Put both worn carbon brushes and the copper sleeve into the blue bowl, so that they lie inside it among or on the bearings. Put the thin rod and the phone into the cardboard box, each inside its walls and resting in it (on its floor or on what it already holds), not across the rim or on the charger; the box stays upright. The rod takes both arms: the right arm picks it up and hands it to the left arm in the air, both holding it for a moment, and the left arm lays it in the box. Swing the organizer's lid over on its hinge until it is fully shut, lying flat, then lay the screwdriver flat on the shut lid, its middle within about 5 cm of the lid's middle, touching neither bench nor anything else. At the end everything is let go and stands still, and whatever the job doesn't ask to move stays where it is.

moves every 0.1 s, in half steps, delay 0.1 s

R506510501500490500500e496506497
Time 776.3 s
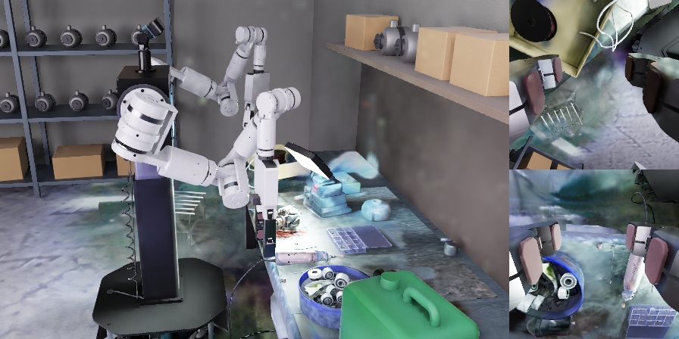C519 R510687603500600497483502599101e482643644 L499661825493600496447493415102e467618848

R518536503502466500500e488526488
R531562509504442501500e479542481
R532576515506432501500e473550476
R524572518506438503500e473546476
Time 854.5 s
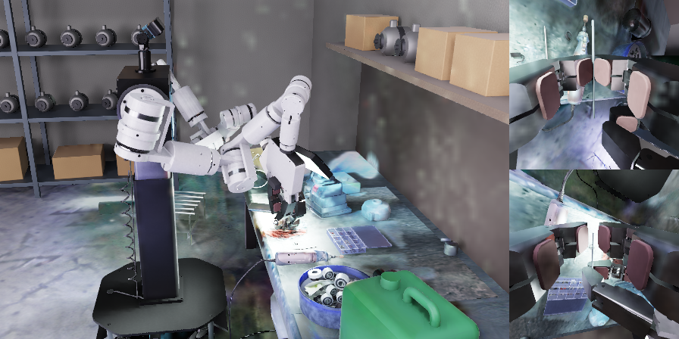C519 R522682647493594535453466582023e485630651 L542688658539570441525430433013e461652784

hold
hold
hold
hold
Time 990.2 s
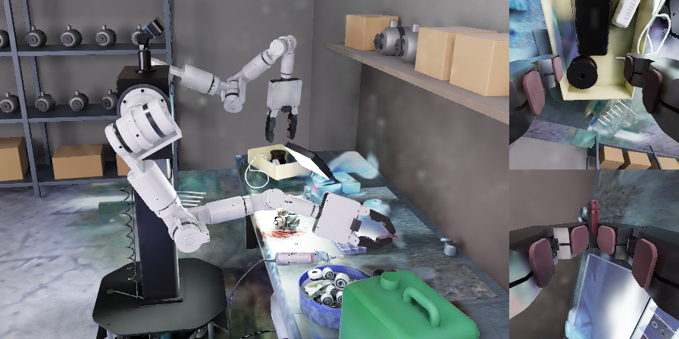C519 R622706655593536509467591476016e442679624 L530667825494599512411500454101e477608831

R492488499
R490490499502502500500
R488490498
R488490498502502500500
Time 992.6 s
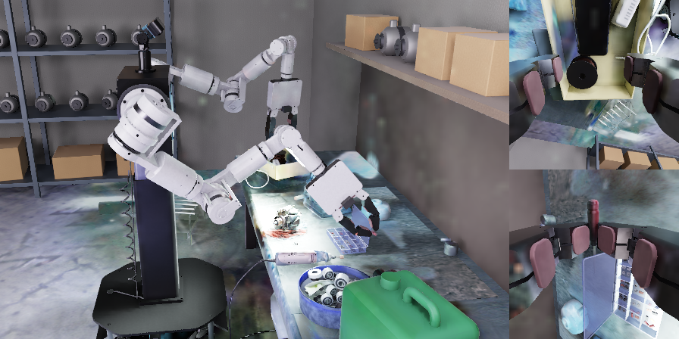C519 R604699650562578498422562488016e468658643 L530667825494599512411500454101e477608831

R482498497501504520500
R482500495501504520500e540446520
R490500499500504512500e521464519
R492500503501502506500
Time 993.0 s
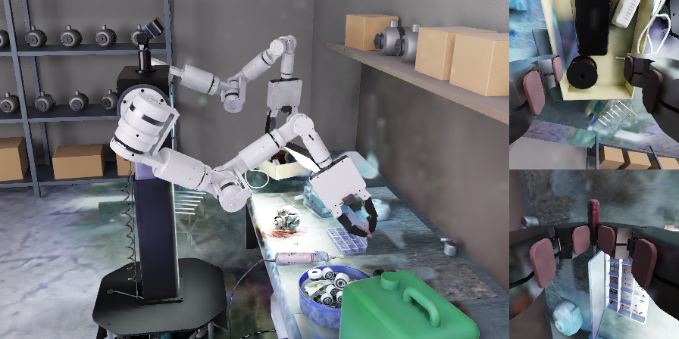C519 R600699649551586497414551491016e476650645 L530667825494599512411500454101e477608831

R486504498503502508500
R488502498503502507500
R490502499501502504500
R488504498501502506500
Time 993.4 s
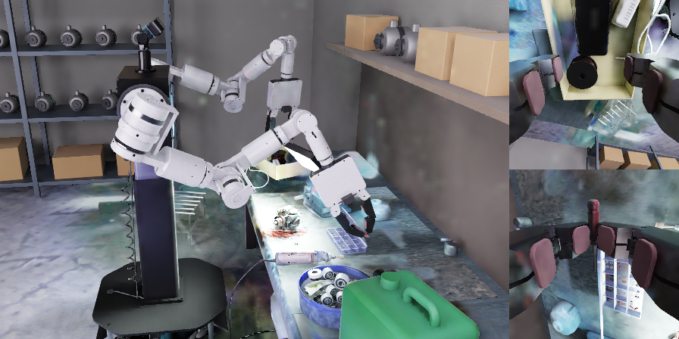C519 R597700649547588497412547492016e478647647 L530667825494599512411500454101e477608831

R490504499501502506500e504484511
R492502499e500488512
R492504503501500504500
R492504499
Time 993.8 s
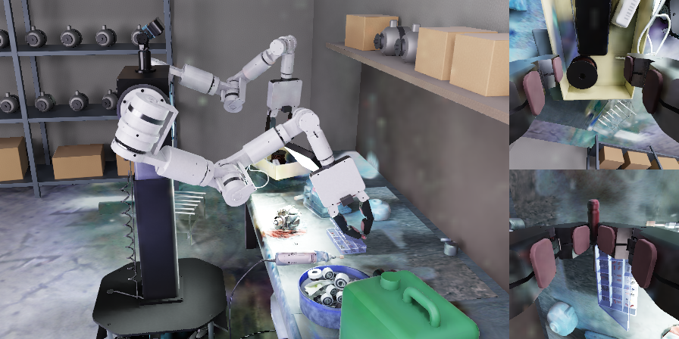C519 R595701649544590498410543494016e478645647 L530667825494599512411500454101e477608831

R494502497501500504500
R494502499
R494500499502502502500
R494502499
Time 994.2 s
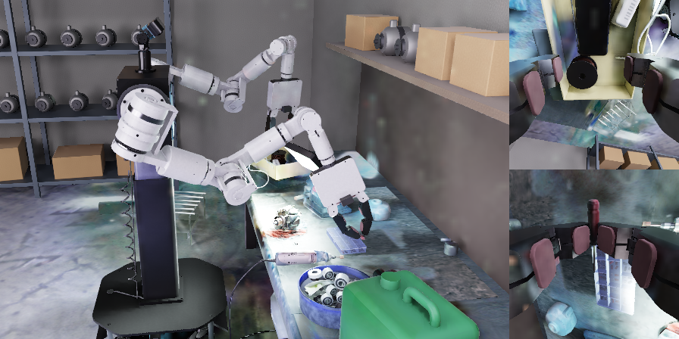C519 R594702648541591498409541494016e479644647 L530667825494599512411500454101e477608831

R496502499
R496502497500500502500
R496502499e505490505
R496502499502500502500
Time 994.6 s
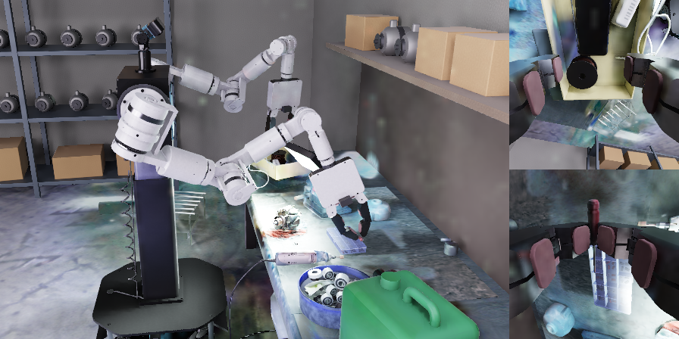C519 R593702648540592498409540495016e479644648 L530667825494599512411500454101e477608831

R496504501501500504500
R496502499
R496500497
R496502499500502502500
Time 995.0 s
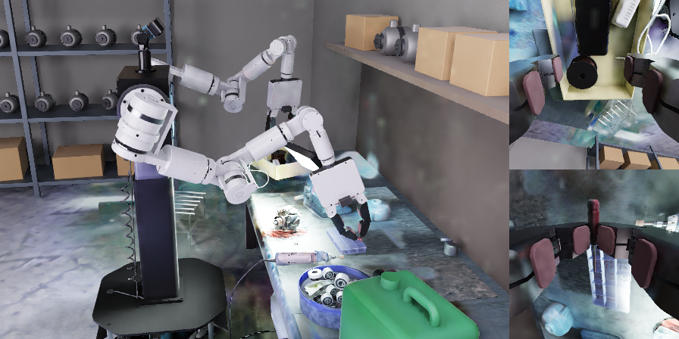C519 R592703648539592498408538495016e480643648 L530667825494599512411500454101e477608831

R496502499
R498500500502500502500
R496502499
R496502497
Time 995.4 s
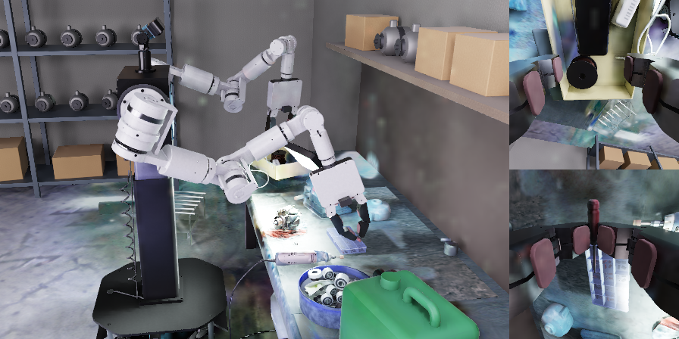C519 R591703648537593499407537496016e480642648 L530667825494599512411500454101e477608831

hold
hold
hold
hold
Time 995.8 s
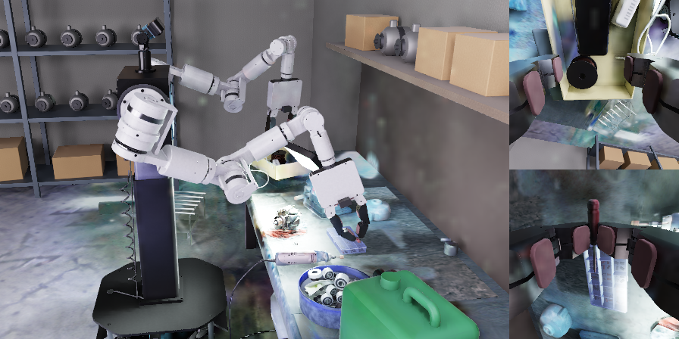C519 R591704648537593498407537496016e480642648 L530667825494599512411500454101e477608831

R499502506
R501504510502500502500
R500508514506498503500
R499508518506496501500
R499510520506496501500
R498510524508496503500
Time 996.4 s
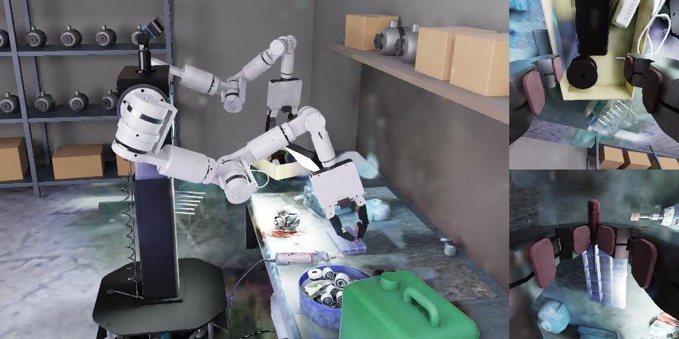C519 R590706652535594503407535495016e481642648 L530667825494599512411500454101e477608831

R500510524508496503500
R500508524508494501500e499490510
R500506516506496501500e496490512
R499506520506498503500
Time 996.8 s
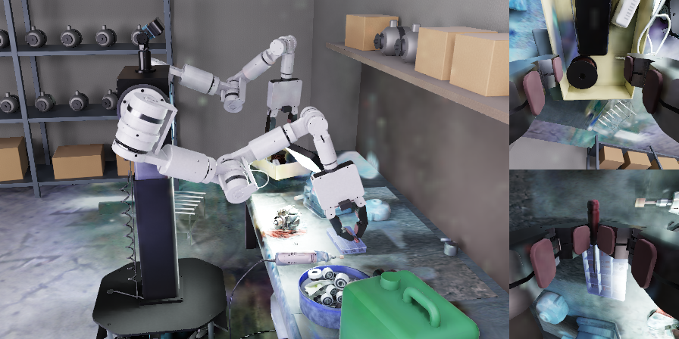C519 R590707656534594510406534494016e481641648 L530667825494599512411500454101e477608831

R499508520506496503500
R500508516506496501500
R500506516506498501500
R500508516504498501500
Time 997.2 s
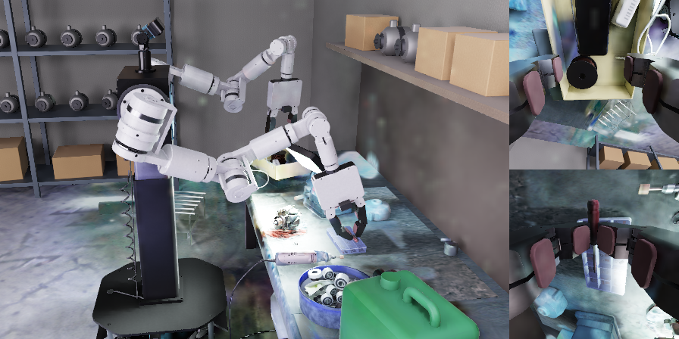C519 R590709660532594514406533493016e481639649 L530667825494599512411500454101e477608831

R500508514504498501500e499490510
R500504512504498501500e499488510
R498506514506498503500
R501506510
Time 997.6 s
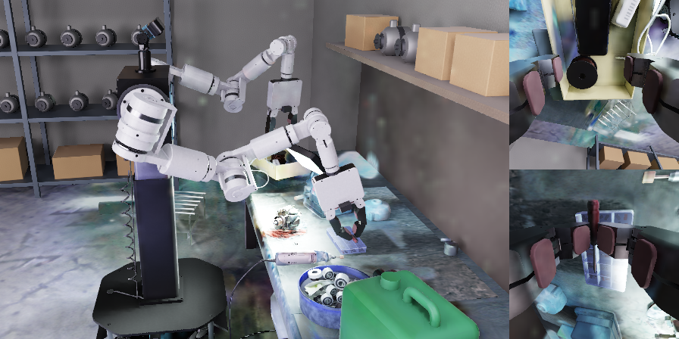C519 R590710663531593517406533492016e481639650 L530667825494599512411500454101e477608831

R501506510502498500500
R499506510
R499506508504498501500
R499504506
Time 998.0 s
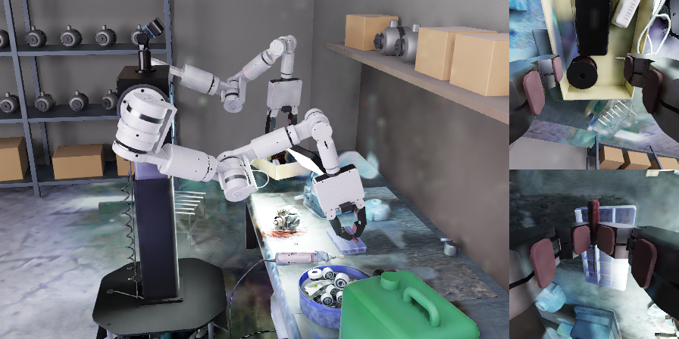C519 R590711665531593520406533491016e481638650 L530667825494599512411500454101e477608831

R499504504e499490508
R499504504e499490510
R499504508502498502500
R501504506
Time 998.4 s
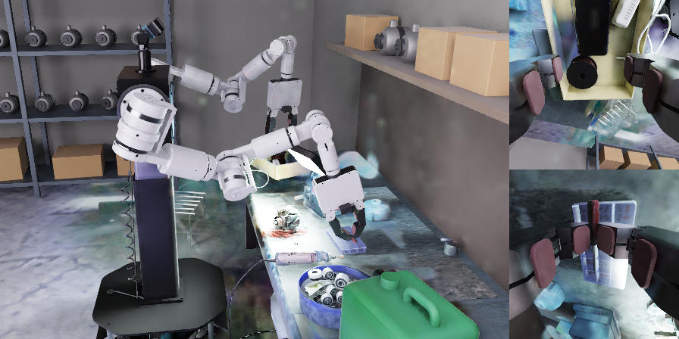C519 R590712666530593521406532491016e481638650 L530667825494599512411500454101e477608831

R501504504
R499502504502500500500
R499502504
R499504504
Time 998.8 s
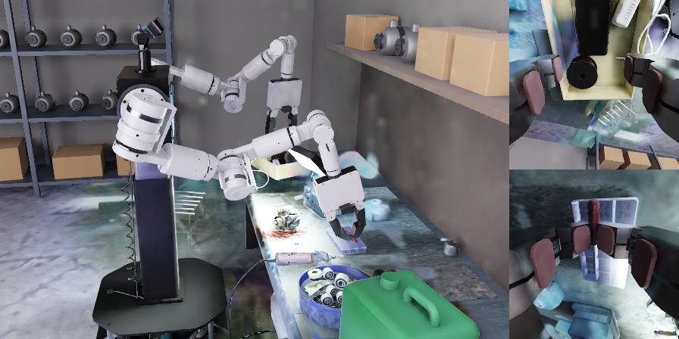C519 R590713667530593521406532491016e482637650 L530667825494599512411500454101e477608831

hold
R500502502502498500500
R502502502
R500504502
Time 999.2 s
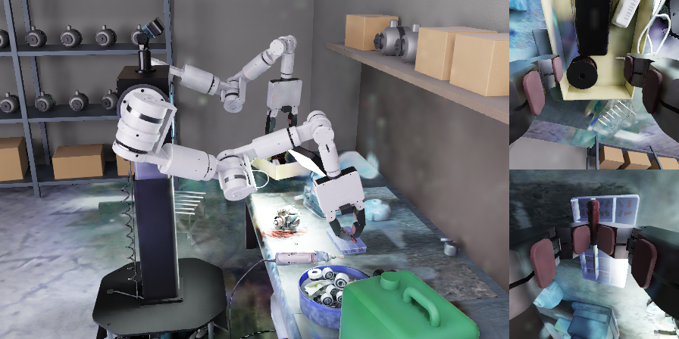C519 R590713667529593522406532490016e482637650 L530667825494599512411500454101e477608831

R499504504
R499504504
R499504504502500500500
Re501492506
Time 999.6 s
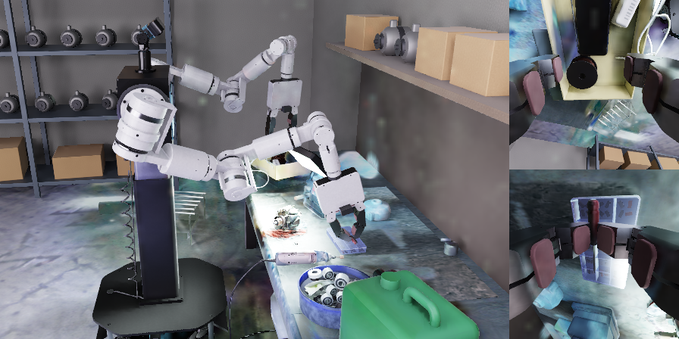C519 R590714668529593523406532490016e482637650 L530667825494599512411500454101e477608831

Re501490506
hold
hold
hold
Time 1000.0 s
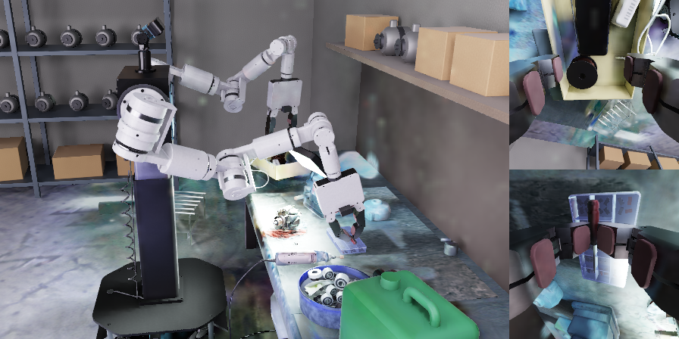C519 R590714668529593524406532491016e481637651 L530667825494599512411500454101e477608831

R500500500500500500512
R500500500500500500512
hold
R500498500
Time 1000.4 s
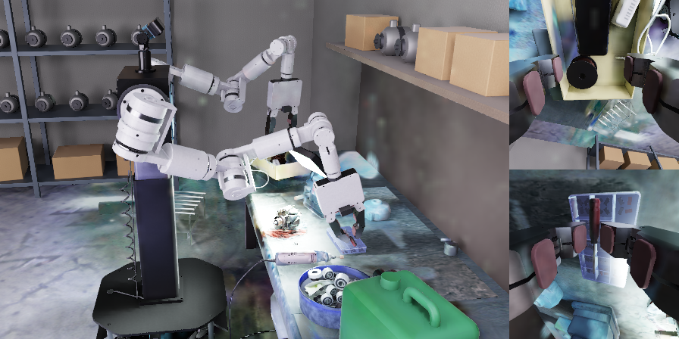C519 R590714668529593524406532491029e481636651 L530667825494599512411500454101e477608831

R498484498
R496470497
R486442488
R473422476
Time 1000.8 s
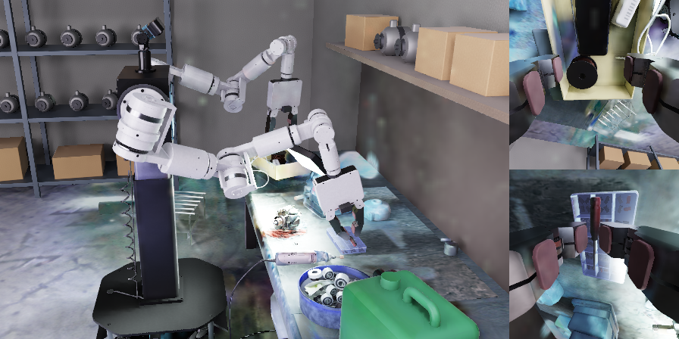C519 R588708667528593524406531490029e482635652 L530667825494599512411500454101e477608831

R486450486
R498486498
hold
hold
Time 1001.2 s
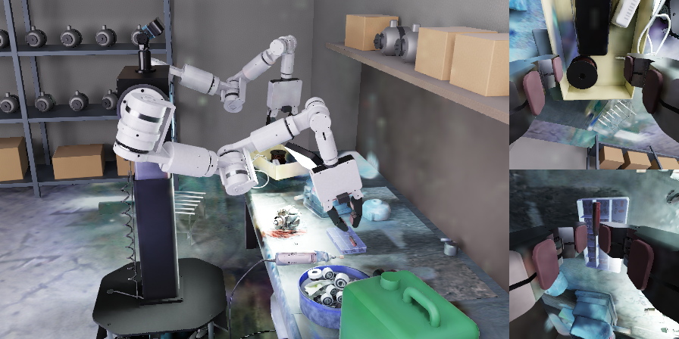C519 R587701665530593524406532491029e482633653 L530667825494599512411500454101e477608831

hold
hold
hold
hold
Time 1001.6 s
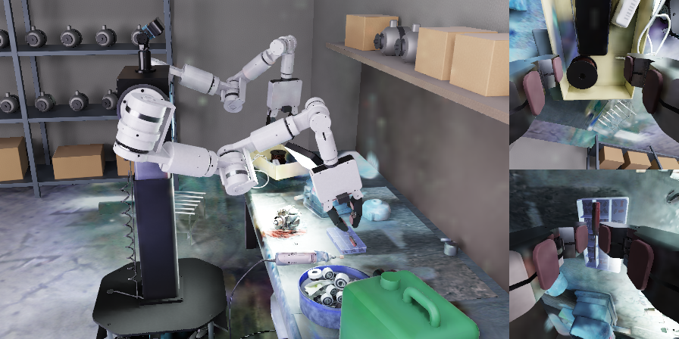C519 R587701665530593524406532491029e482633653 L530667825494599512411500454101e477608831

hold
hold
hold
hold
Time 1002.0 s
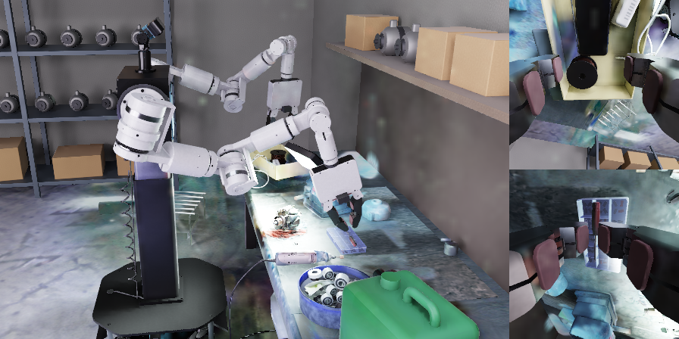C519 R587701665530593524406532491029e482633653 L530667825494599512411500454101e477608831

hold
hold
hold
hold
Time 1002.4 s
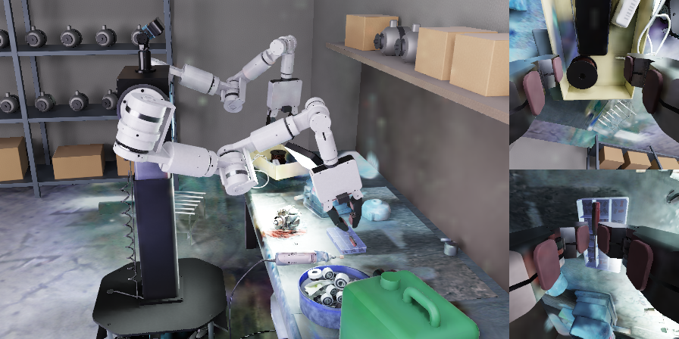C519 R587701665530593524406532491029e482633653 L530667825494599512411500454101e477608831

hold
hold
hold
R500500500500500500505
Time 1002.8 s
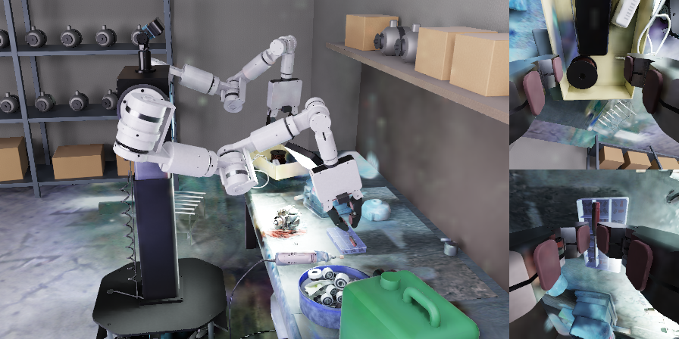C519 R587701665530593524406532491028e482633653 L530667825494599512411500454101e477608831

hold
hold
hold
hold
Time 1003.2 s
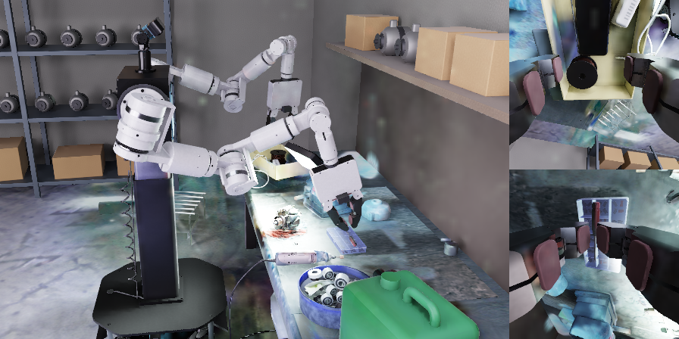C519 R587701665530593524406532491028e482633653 L530667825494599512411500454101e477608831

hold
hold
hold
hold
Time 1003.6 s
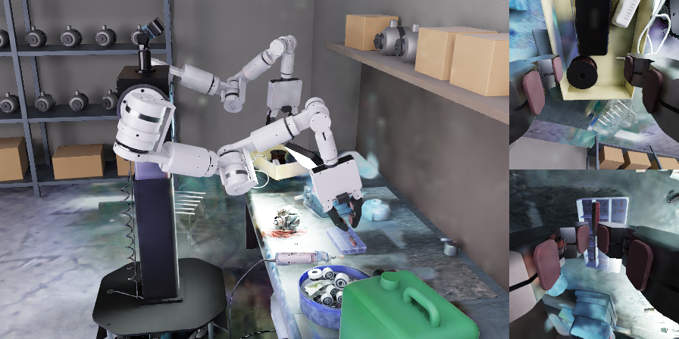C519 R587701665530593524406532491029e482633653 L530667825494599512411500454101e477608831

hold
hold
hold
hold
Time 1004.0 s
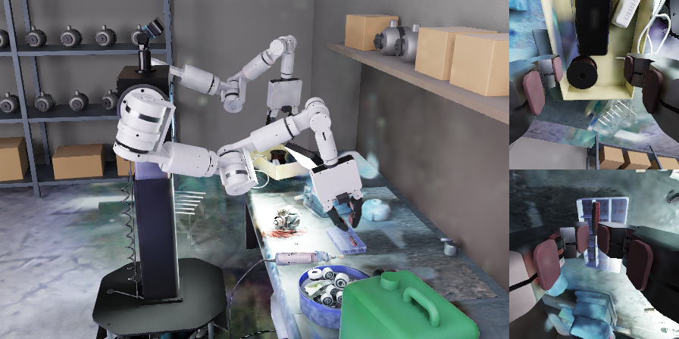C519 R587701665530593524406532491029e482633653 L530667825494599512411500454101e477608831

hold
hold
hold
hold
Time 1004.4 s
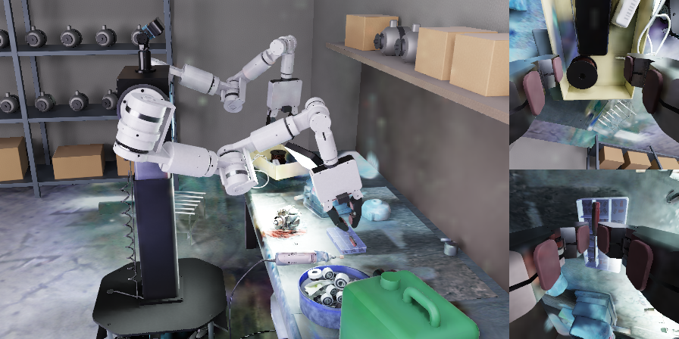C519 R587701665530593524406532491029e482633653 L530667825494599512411500454101e477608831

hold
hold
hold
R500500502500500500505
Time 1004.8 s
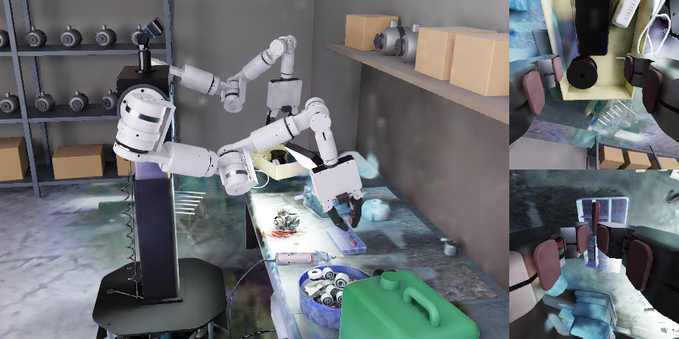C519 R587701665530593524406532491029e482633653 L530667825494599512411500454101e477608831

hold
hold
hold
hold
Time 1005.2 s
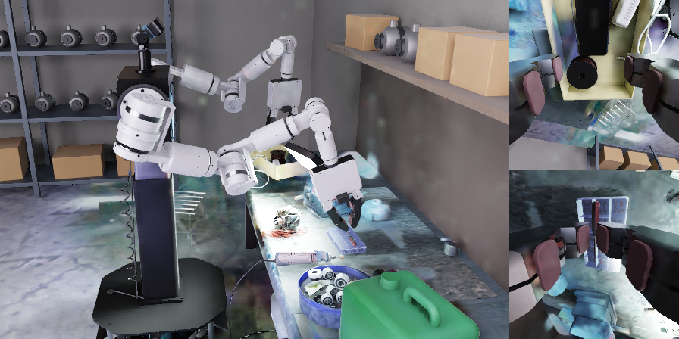C519 R587701665529593524406532491028e482633653 L530667825494599512411500454101e477608831

hold
hold
hold
hold
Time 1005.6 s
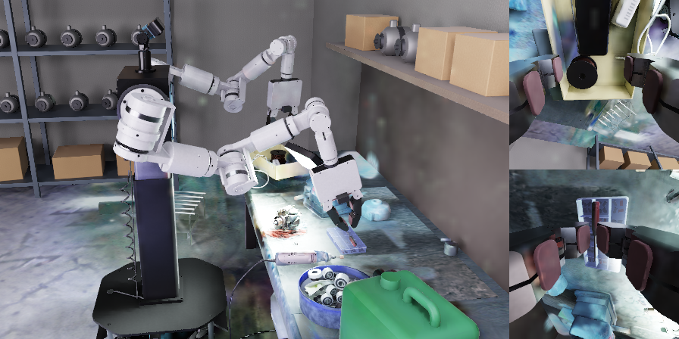C519 R587701665529593524406532491026e482633653 L530667825494599512411500454101e477608831

hold
hold
hold
hold
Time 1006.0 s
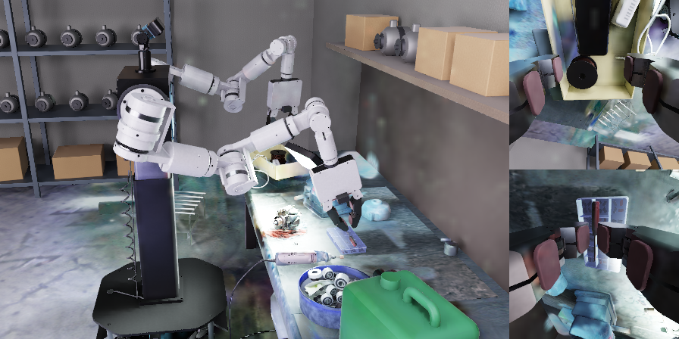C519 R587701665529593524406532491024e482633653 L530667825494599512411500454101e477608831

hold
hold
hold
hold
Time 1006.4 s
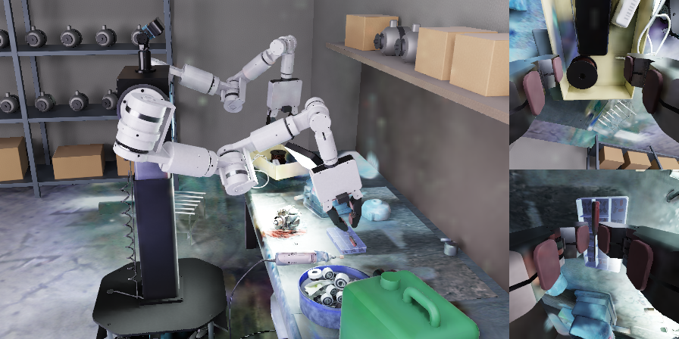C519 R587701665529593524406532491023e482633653 L530667825494599512411500454101e477608831

hold
hold
hold
hold
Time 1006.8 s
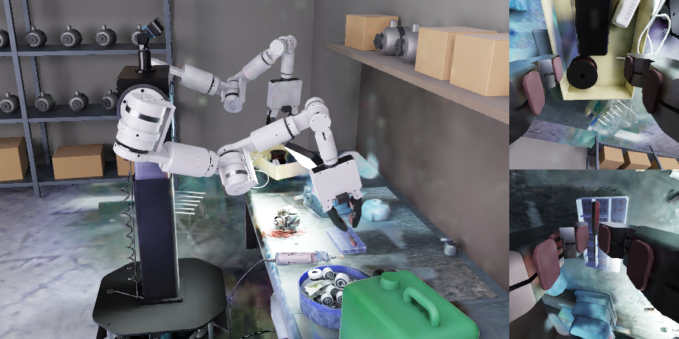C519 R587701665529593524406532491022e482633653 L530667825494599512411500454101e477608831

hold
hold
hold
hold
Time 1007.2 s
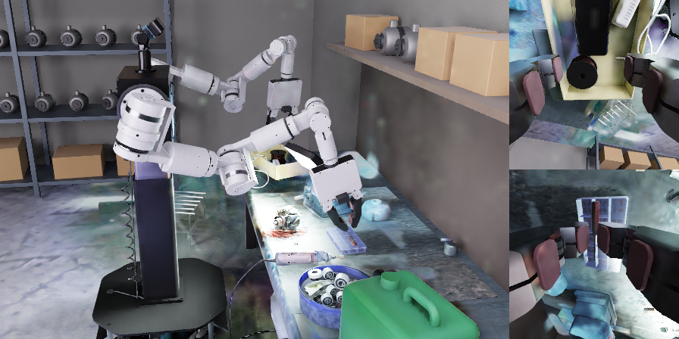C519 R587701665529593524406532491023e482633653 L530667825494599512411500454101e477608831

R500500498500500500505
hold
hold
hold
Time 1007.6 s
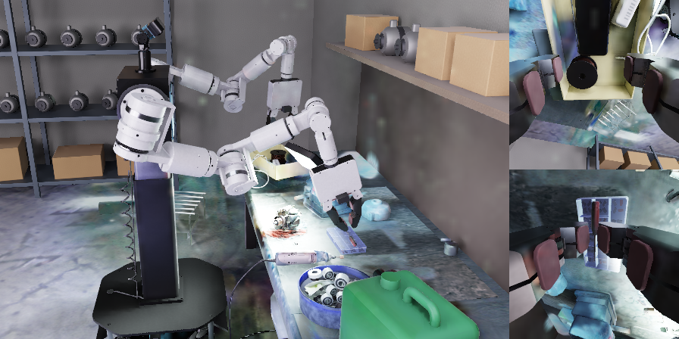C519 R586701665529593524406532491023e482633653 L530667825494599512411500454101e477608831

hold
hold
hold
hold
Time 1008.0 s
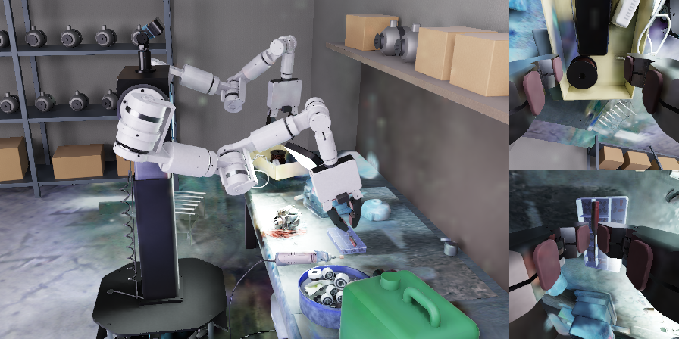C519 R586701665529593524406532491023e482633653 L530667825494599512411500454101e477608831

hold
hold
hold
hold
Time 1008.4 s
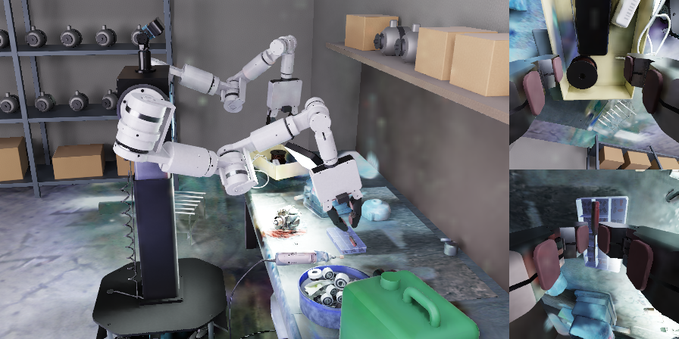C519 R586701665529593524406532491023e482633653 L530667825494599512411500454101e477608831

hold
hold
hold
hold
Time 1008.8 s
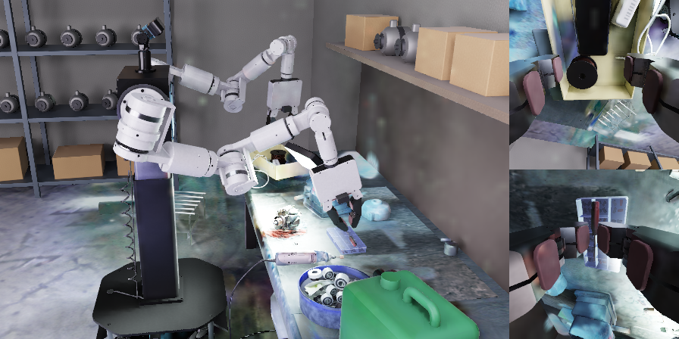C519 R586701665529593524406532491023e482633653 L530667825494599512411500454101e477608831

hold
hold
hold
hold
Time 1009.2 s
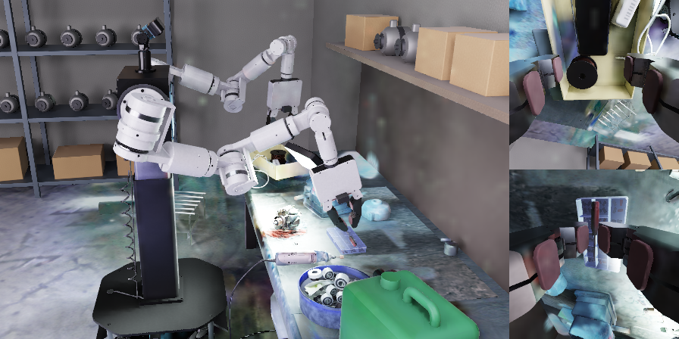C519 R586701665529593524406532491023e482633653 L530667825494599512411500454101e477608831

hold
hold
hold
hold
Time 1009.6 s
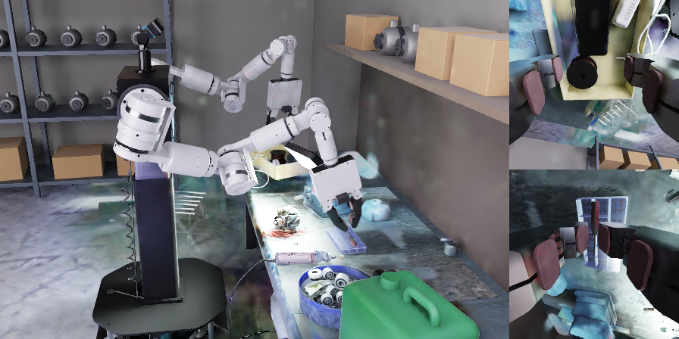C519 R586701665529593524406532491023e482633653 L530667825494599512411500454101e477608831

hold
hold
hold
hold
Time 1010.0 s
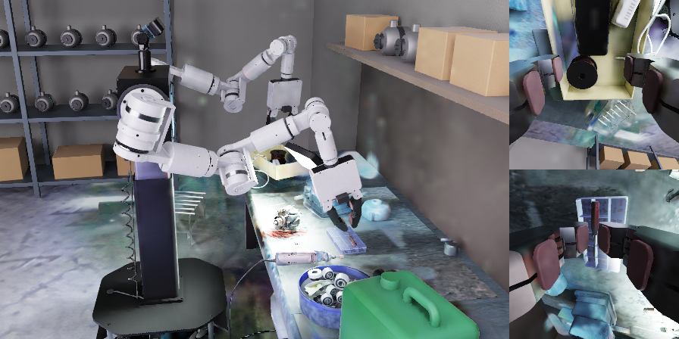C519 R586701665529593524406532491023e482633653 L530667825494599512411500454101e477608831

hold
hold
hold
hold
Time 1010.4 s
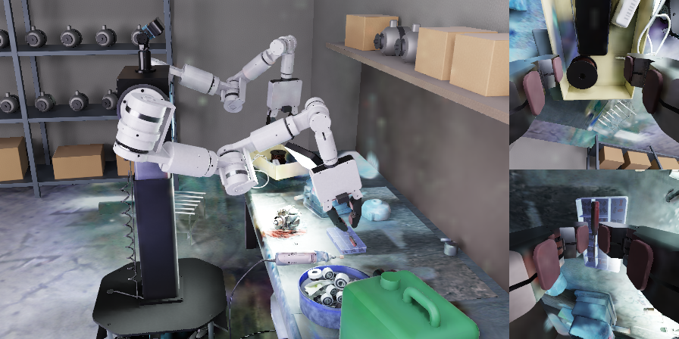C519 R586701665529593524406532491023e482633653 L530667825494599512411500454101e477608831

hold
hold
hold
hold
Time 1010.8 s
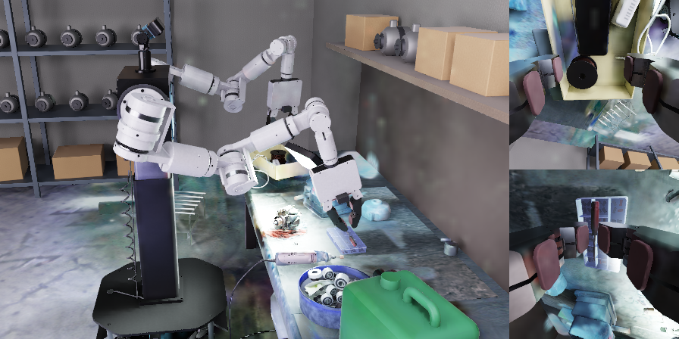C519 R586701665529593524406532491023e482633653 L530667825494599512411500454101e477608831

hold
hold
hold
hold
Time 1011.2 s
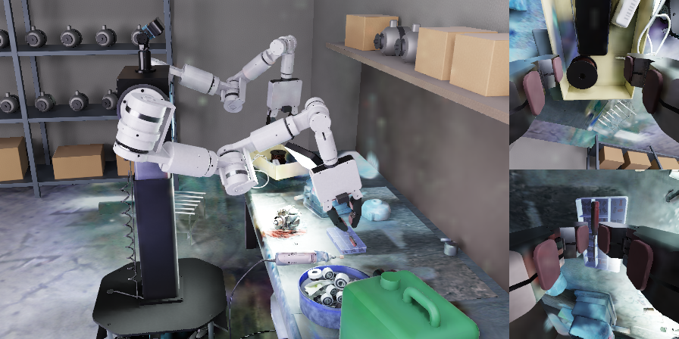C519 R586701665529593524406532491023e482633653 L530667825494599512411500454101e477608831

R494504501499500504505e502498498
R479516503497506510500e507500495
R463530503493514517500e507502491
R446544494488518525500e512500486
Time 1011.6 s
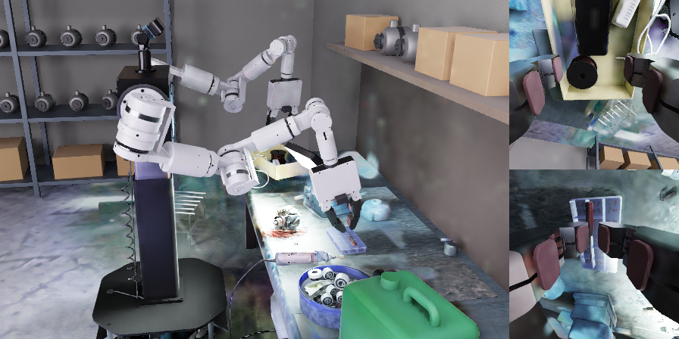C519 R582705666524595520403525495023e483633651 L530667825494599512411500454101e477608831

R436552481486522528500e516500484
R432552466482526528500e517500482
R436546456480526525500e514500484
R450534458481522519500e512498488
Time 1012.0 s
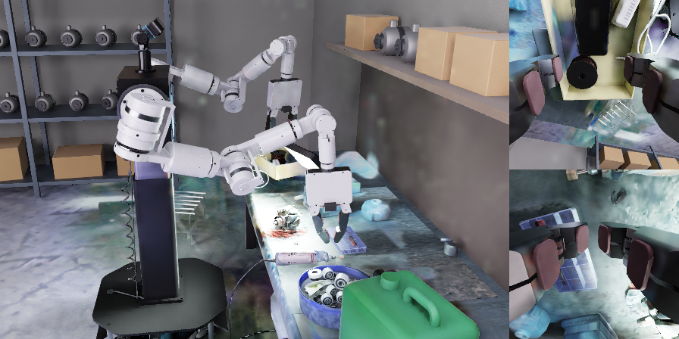C519 R568716660506600506401505513023e485634649 L530667825494599512411500454101e477608831

R468520471488514512500e507500491
R488506488495504503500e503502496
R498500498
hold
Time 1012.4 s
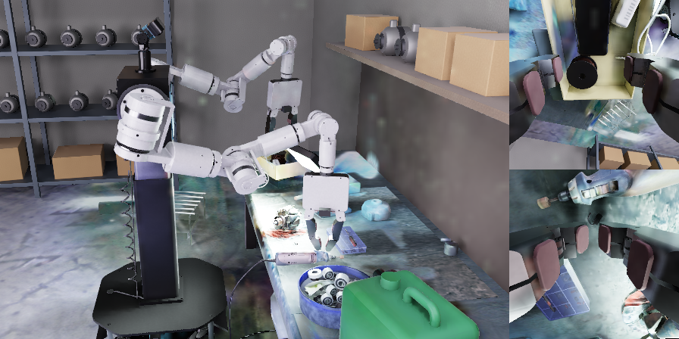C519 R563719656501600500402501518022e487634647 L530667825494599512411500454101e477608831

hold
hold
hold
hold
